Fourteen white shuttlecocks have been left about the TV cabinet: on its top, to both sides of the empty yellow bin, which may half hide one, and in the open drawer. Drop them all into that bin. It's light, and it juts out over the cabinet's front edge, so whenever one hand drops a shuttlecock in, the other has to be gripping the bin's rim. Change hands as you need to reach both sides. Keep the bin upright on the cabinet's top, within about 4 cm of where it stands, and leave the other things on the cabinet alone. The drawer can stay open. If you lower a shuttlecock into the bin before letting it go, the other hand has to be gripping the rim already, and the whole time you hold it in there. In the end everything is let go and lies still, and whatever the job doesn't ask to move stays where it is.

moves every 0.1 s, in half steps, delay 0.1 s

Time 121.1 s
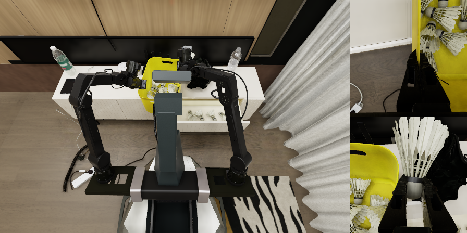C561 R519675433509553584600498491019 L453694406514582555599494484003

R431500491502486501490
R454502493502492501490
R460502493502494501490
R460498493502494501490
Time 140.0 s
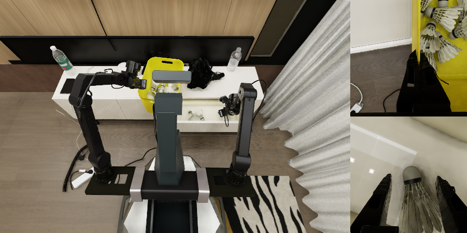C561 R585757397483587547593499536054 L453694406514582555599494484003

R500520500
R500518500
R500518500
R498516499
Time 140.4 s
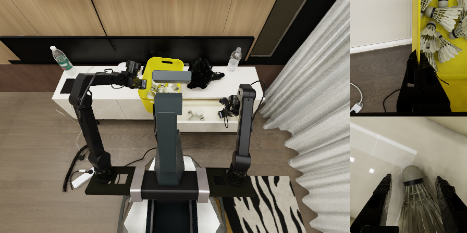C561 R586761397483587546593500535054 L453694406514582555599494484003

R497510501
R497504501
hold
hold
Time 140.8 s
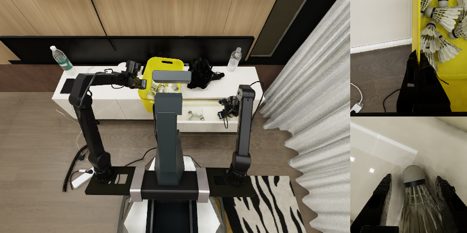C561 R585762397483587546593500536054 L453694406514582555599494484003

hold
R499500502500500500460
R499500502500500500460
R499500502500500500460
R500500500500500500478
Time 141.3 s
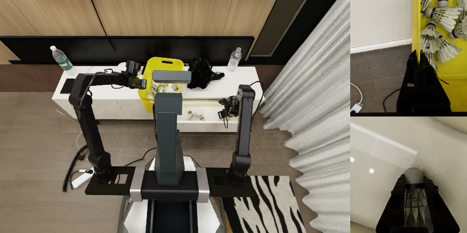C561 R585762397482587546593500536021 L453694406514582555599494484003

R500500500500500500481
R500500500499500502481
R500500500499500502481
R494474504
R485448506503500499490
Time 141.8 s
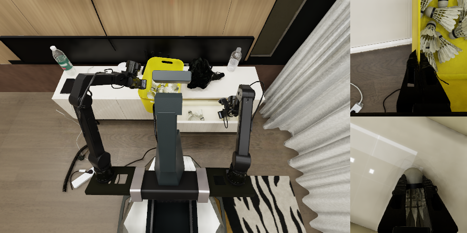C561 R585762397482587546593500536019 L453694406514582555599494484003

R461414523507496498490
R440392534510492497490
R423386539513490498490
R419384544517490499490
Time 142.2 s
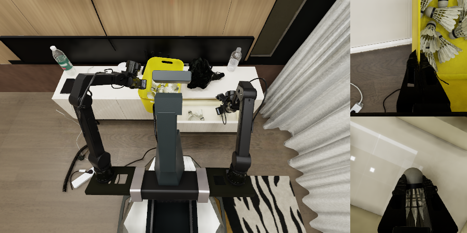C561 R578749400483587547593498537019 L453694406514582555599494484003

R415388539517490499490
R414390536516490501490
R412390536516490503490
R415390532518490504490
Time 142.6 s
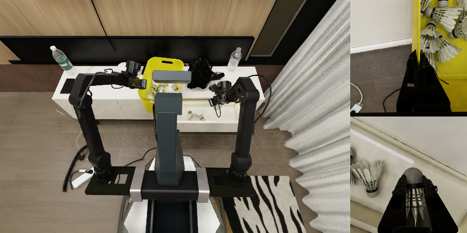C561 R563731406481583553591494542019 L453694406514582555599494484003

R414390530520492505490
R415392526520492505490
R413390525519492506490
R415390526518494508490
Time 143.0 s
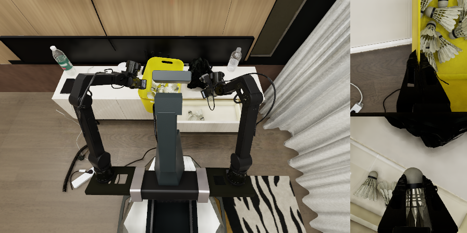C561 R548712412478577560589491545019 L453694406514582555599494484003

R415392526520496511490
R413394525519496513490
R411398525519496513490
R411400527518496515490
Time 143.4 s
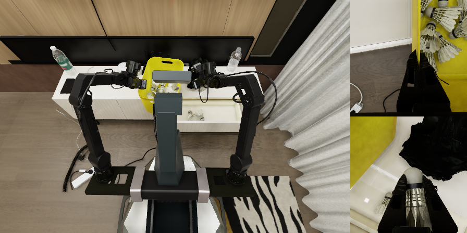C561 R533693417473567569589490545019 L453694406514582555599494484003

R407406530518496517490
R405418531516498516484
R414438528513498513484
R424458525509498510484
